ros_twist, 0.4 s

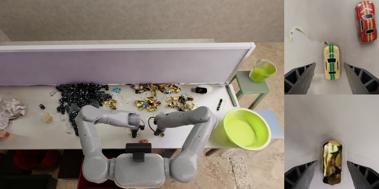R 329 -152 22, 0 -1 -100, 70 -71 0, 45. L 324 53 40, 0 -1 -100, -100 4 0, 45. Camera -112 -24 1333, 52 1 -85, 0 -100 -1

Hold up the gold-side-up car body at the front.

right_twist: {linear: {x: 0.000, y: 0.000, z: 0.000}, angular: {x: 0.00, y: 0.00, z: 0.00}}
right_gripper: {position: 0.046}
left_twist: {linear: {x: 0.035, y: 0.019, z: 0.046}, angular: {x: 0.01, y: 0.01, z: -0.66}}
left_gripper: {position: 0.046}
